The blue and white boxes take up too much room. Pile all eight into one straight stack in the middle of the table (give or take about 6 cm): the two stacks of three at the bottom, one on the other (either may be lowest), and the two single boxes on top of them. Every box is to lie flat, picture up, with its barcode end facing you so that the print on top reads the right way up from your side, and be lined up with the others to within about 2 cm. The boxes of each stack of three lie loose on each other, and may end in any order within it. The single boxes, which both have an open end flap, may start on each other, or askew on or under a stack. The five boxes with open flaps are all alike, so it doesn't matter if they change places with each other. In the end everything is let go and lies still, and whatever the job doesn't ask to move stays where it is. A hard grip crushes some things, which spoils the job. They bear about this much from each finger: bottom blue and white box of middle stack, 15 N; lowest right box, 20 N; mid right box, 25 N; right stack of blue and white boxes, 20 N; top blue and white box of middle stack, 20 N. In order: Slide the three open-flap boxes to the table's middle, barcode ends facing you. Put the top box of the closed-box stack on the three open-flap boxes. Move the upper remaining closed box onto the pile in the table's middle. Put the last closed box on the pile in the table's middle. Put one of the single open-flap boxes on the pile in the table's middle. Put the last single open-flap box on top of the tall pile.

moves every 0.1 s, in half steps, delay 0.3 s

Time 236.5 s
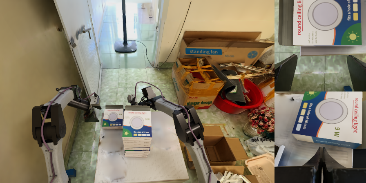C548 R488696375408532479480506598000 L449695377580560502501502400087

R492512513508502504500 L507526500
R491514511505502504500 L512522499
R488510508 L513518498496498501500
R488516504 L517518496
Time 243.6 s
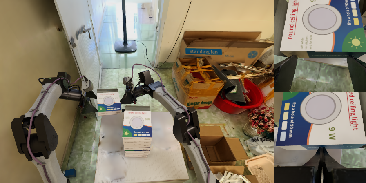C548 R479664379405521476477510597000 L451659373586548517520499402087

R475360449521492517500 L511414460500498486500
R475356442519494516500 L509396450500496483500
R480354429514494513500 L511384442502494482500
R482372435514494510500 L511400449501496484500
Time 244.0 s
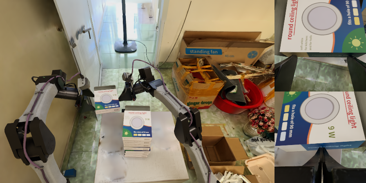C548 R478655378405519477478508597000 L449652371586547521524500403087

R488368426513496508500 L515388444504496485500
R502374416511496502500 L529390436504498485500
R518376403510496498500 L542388424503500486500
R536382394511498495500 L555398421503504491500
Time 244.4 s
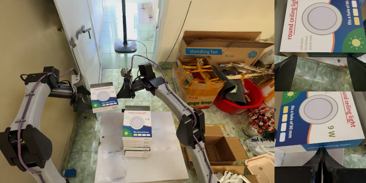C548 R476645374404517477478507597000 L448641366586546524527499404087

R554394395514500493500 L564412424505506497500
R547416409513498494500 L555438442503508498500
R552432418514500493500 L558454450503510501500
R561444423514502493500 L562464457504514502500
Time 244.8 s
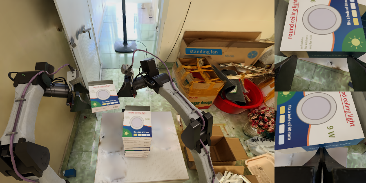C548 R480634366404521480481507598000 L452629357586544526529500404087

R558450429513500494500 L557470463504512502500
R561442426517502496500 L561464462509514503500
R565442426519502496500 L565462464514516503500
R561448431518502497500 L562462469516516501500
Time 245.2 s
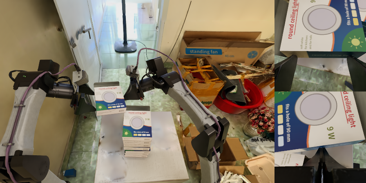C548 R489630358406529484486508599000 L461624350586546521525499403087

R564448431519502496500 L566464472517518500500
R566454430519502496500 L569466469516518501500
R561462433517502496500 L566466472514516500500
R564464431517502496500 L573472476514518500500
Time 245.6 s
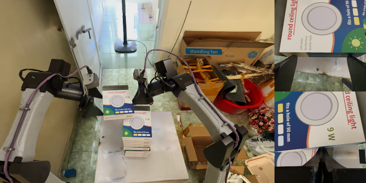C548 R498627350407536489491508599000 L470624345586550514517498401087

R563464432517502496500 L575478482513520498500
R558468436515500497500 L574480488513520498500
R551470443517500500500 L569484494512518496500
R541474454518500502500 L563490500511516495500
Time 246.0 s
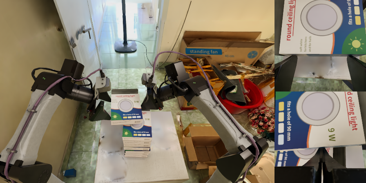C548 R508627343410543494496507600000 L479624340584554506508498400087

R533476460517498503500 L558492503512514492500
R525472466516496506500 L553488507513512491500
R517470471516494506500 L546486510513512491500
R507474475516494509500 L536490507512510489500
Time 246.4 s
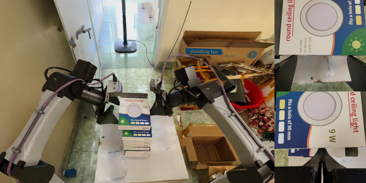C548 R516627336412548498501505600000 L488625336582557499500498400087

R501474480517492510500 L529492504512510489500
R499474484519492514500 L526494502512508489500
R495468489521492517500 L522494500514508488500
R492464491524492517500 L519488496515508487500
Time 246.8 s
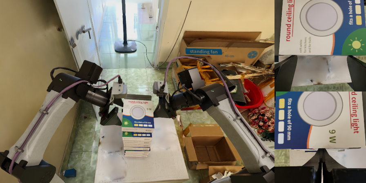C548 R519628334413550500503505600000 L491626334582558497498498400087

R491456494525490519500 L517478496517508486500
R489450495525490519500 L518472497517506486500
R489450495525492519500 L518472497515506487500
R491450494525492519500 L518472497515506487500
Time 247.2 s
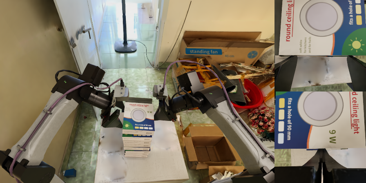C548 R520631333414551499503507600000 L491630334581558495497496400087

R491450494524490517500 L518472497515508487500
R491450494524490517500 L518472497514508488500
R491450494524492517500 L516472499514508488500
R491450494523492518500 L518472497514508488500
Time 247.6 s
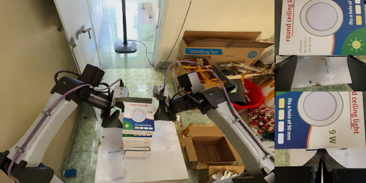C548 R520632334414551500503506600000 L491629334581558496497497400087

R491450494523492518500 L518472497514508488500
R491450494523492518500 L518472497514508488500
R491450494521492517500 L518472497514508488500
R491450494521492517500 L518472497514508488500
R489452495521490517500 L516472499514508488500
R488456496520490515500 L514472500514506488500
R488458496517490515500 L514472500514506488500
R488458496517490515500 L514472500514506488500
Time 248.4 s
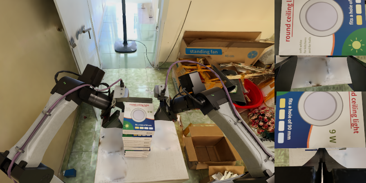C548 R520631333413550501503504600000 L492629334581558496497497400087

R484462499519490516500 L512478504515508487500
R481466501519492516500 L512484506517508486500
R480472502519490516500 L510492510517506486500
R478476503519490516500 L506496513517506486500
R478472503519490516500 L506490513515508487500
R478472500519490516500 L507488510515508487500
R479474498517490515500 L507490510513508486500
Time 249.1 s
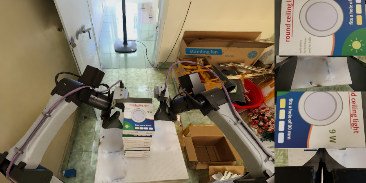C548 R520632334413550501503503600000 L491631334582558496497498400087

R479476495515490514500 L507494507513508486500
R480478492515490514500 L508494504511506488500
R483480490514490513500 L508492502510506486500
R482478488514490513500 L507488500510506486500
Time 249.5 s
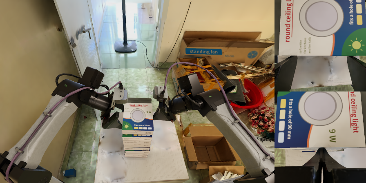C548 R520633335413549502503502600000 L491633335582558497497499400087

R485470489514492513500 L508482502511506485500
R485466489515492514500 L508478502513506486500
R485464489515492514500 L511474502513506486500
R486464490514492513500 L511474502510508486500
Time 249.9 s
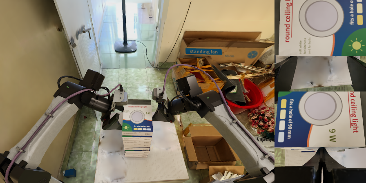C548 R519636335413549501503502600000 L490636335581558497497499400087

R486466490514492513500 L511476502510506486500
R486466490512492514500 L511476502510506486500
R486466490512492514500 L511476502510508486500
R485466489512492514500 L511476502510508486500
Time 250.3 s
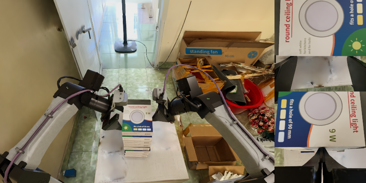C548 R519636335413549502503501600000 L490636335581558497497499400087

R484472491510492510500 L508482502508506490500
R485476493508492509500 L507488503507504493500
R488482494505494507500 L501494502505502497500
R493488493502496503500 L496500501501500502500
R502490489500496500500 L482502498501500504500
R513492486497496499500 L471502496499500506500
R536488485496498498514 L448498495499498506500
R559482483496500498513 L427490497499494506500
R586480484494508499540 L400484503501486504500
R602480478494514499533 L387478503505480504500
R604476471496516501540 L386476497507478503500
R600470465498516501532 L389474491507480503500
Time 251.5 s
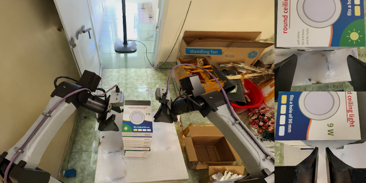C548 R524635336413549503504501600018 L485637334581559496497496400087

R575468465498512501534 L411480491505484504500
R557472470498510501519 L432486496502486503500
R530476470498502501508 L458488495502492503500
R513478466 L471488493504494502500
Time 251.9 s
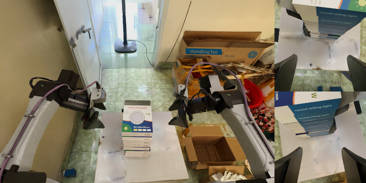C548 R540634339414550513517502599073 L469634336581559507510498401087

R506480467 L478490493505496504500
R504480468 L481492494503496505500
R504482471 L481492494503496505500
R504480471 L481492494503496505500
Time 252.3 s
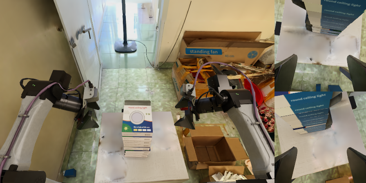C548 R545633339415550517520500598086 L464634337581558509513497401087

R504480471 L481492494503496505500
R504480471 L481492494503496505500
R504480471 L481492494503496505500
R505480472 L482492495503496505500
R504480471 L485494496
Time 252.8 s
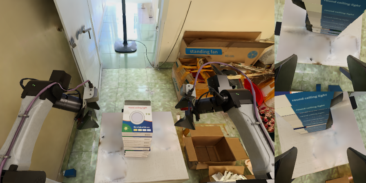C548 R545633338415550516519500598086 L464634337581558509513497401087

R503484473 L489498498
R503488476 L491502501
R503488476 L492504503
R503488476 L492504503
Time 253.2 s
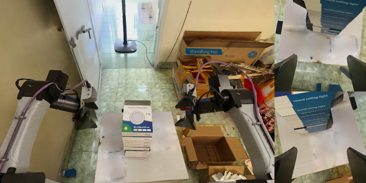C548 R545632338415549516519500598086 L463632336580558511514499401087

R503488476 L492504503
R503488476 L492504503
R503488476 L492504503
R502488479 L492504503
R503490486 L492504503
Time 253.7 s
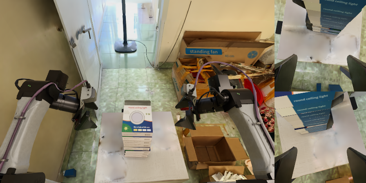C548 R545632338415549516519501598086 L463632335580558511514499401087

R502496492 L494504502
L497502502
hold
hold
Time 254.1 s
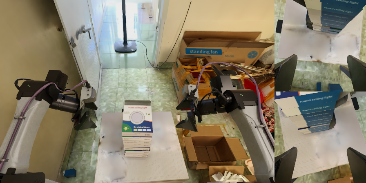C548 R545631335414549516519501598086 L462632336580559511515499401087

hold
hold
hold
hold
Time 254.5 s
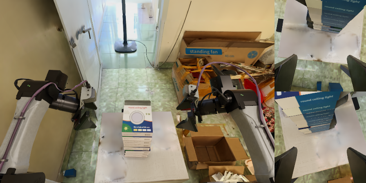C548 R545631335414549515519502598086 L462632336579560512515499401087

hold
hold
hold
hold
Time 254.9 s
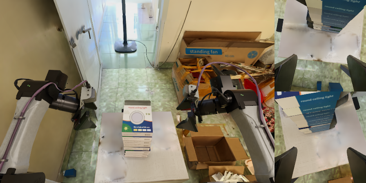C548 R545631335414549515519502598086 L462632336579560512515499401087

hold
hold
hold
hold
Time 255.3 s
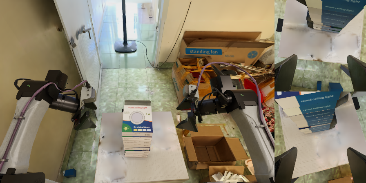C548 R545631335414549515519502598086 L462632336579560512515499401087

done
